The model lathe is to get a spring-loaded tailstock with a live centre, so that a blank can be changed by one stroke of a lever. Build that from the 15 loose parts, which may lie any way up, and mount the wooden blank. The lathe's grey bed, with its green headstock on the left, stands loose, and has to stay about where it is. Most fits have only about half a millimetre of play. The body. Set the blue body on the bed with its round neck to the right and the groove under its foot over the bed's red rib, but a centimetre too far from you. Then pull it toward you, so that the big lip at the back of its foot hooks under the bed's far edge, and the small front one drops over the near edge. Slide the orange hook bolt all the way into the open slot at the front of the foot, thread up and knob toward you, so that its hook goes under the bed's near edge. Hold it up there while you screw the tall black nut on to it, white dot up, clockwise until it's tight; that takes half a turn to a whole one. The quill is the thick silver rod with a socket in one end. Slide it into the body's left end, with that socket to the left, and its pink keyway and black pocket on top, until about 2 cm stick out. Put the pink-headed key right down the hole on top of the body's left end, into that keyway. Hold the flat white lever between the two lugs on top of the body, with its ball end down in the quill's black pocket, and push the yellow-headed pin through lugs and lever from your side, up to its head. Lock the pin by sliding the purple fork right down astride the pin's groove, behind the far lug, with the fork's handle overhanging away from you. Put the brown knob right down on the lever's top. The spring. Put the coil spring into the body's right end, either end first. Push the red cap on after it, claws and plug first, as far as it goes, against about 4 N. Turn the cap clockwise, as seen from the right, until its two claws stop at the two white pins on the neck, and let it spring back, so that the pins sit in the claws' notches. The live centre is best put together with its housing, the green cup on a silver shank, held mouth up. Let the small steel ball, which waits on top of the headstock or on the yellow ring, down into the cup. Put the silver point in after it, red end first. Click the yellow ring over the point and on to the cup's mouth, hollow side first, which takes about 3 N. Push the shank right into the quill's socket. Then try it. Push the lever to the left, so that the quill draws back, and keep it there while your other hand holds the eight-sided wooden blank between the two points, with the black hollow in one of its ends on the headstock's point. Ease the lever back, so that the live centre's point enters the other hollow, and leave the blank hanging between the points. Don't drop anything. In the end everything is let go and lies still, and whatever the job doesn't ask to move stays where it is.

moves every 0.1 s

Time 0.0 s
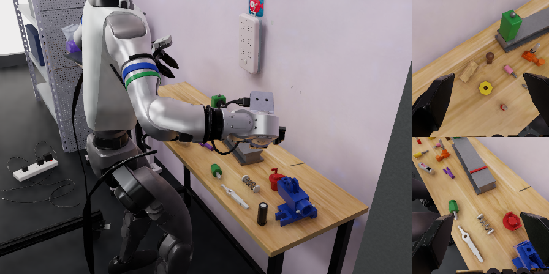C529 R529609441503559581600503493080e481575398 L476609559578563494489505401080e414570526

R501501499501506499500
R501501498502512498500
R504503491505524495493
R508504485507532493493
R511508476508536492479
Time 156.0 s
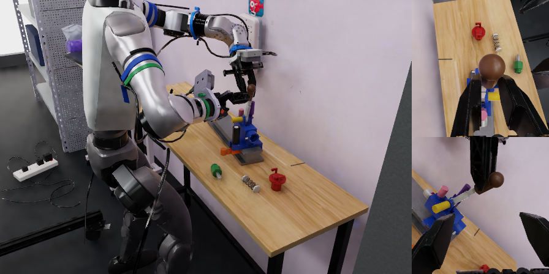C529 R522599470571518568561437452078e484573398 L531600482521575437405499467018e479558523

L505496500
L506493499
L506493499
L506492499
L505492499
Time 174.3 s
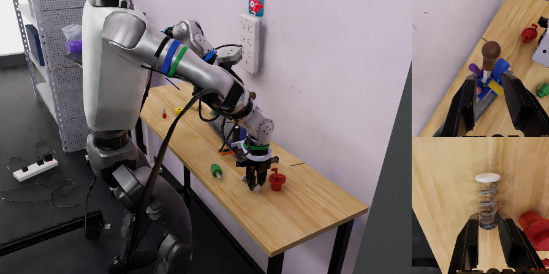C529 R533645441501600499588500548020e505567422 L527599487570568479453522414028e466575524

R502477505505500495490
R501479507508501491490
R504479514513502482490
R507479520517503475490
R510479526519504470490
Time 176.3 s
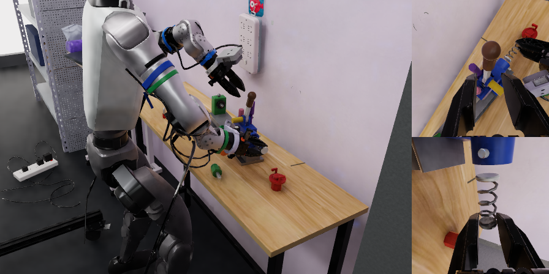C529 R541629463588538529537408510020e492582419 L527599487570568479453522414028e466575524

R500497504
R500498502
R499499502
hold
hold
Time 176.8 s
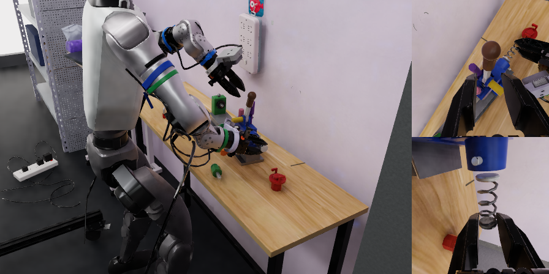C529 R541629463588538530537407509020e492582419 L527599487570568479453522414028e466575524

hold
R499500501500500500508
R498500503
R497500505
R497500506
R498500506
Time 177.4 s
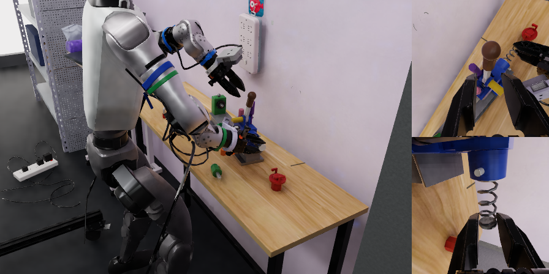C529 R540629465588538530537407509021e492583421 L527599487570568479453522414028e466575524

R498500507
R499500506
R499499506
R499499507
R499500507
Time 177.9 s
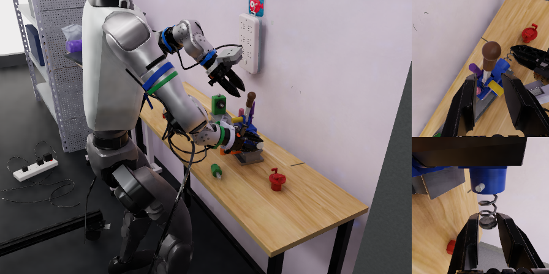C529 R539629468588538530537407509021e492584423 L527599487570568479453522414028e466575524

R499500507
R499500507
R499499506
R499499506
R499499507
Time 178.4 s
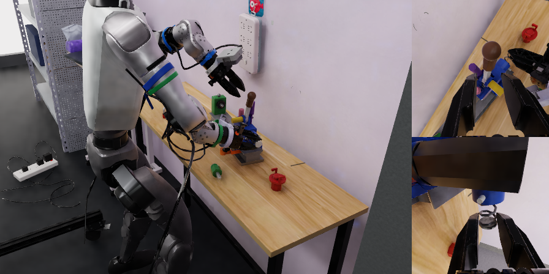C529 R538629470588538530537407509021e491584425 L527599487570568479453522414028e466575524

R499500507
R499500507
R499500507
R499499506
R500499503
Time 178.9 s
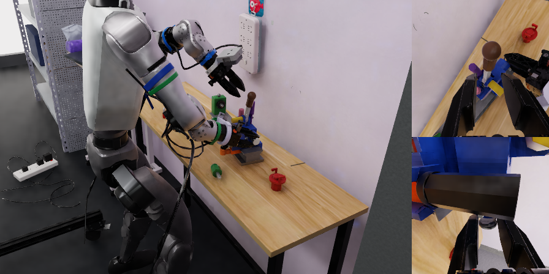C529 R537629473588538530537407509021e491585427 L527599487570568479453522414028e466575524

hold
R501500502
R501500502
hold
hold
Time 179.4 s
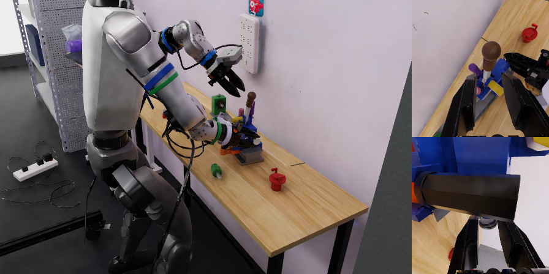C529 R537629473588537530536407509021e491585428 L527599487570568479453522414028e466575524

hold
R500500501500499500514
R500500501500500500510
R499500500500500501505
hold
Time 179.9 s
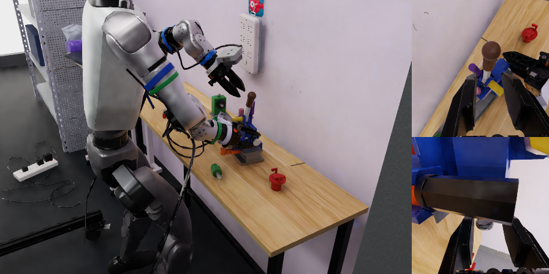C529 R537629474588538530537407509031e491585428 L527599487570568479453522414028e466575524

hold
hold
R497499497
R494497496
R486494494
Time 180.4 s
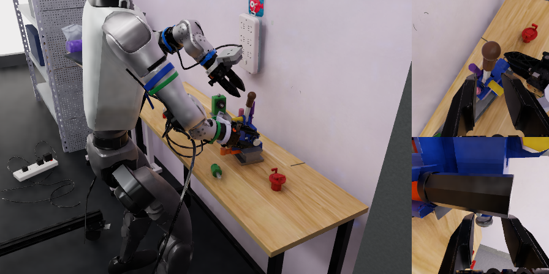C529 R536628473587538530537408510031e491585426 L527599487570568479453522414028e466575524

R480492492
R480493486506501503500
R484494482511501506500
R494497477522505511500
R499498479530508514500
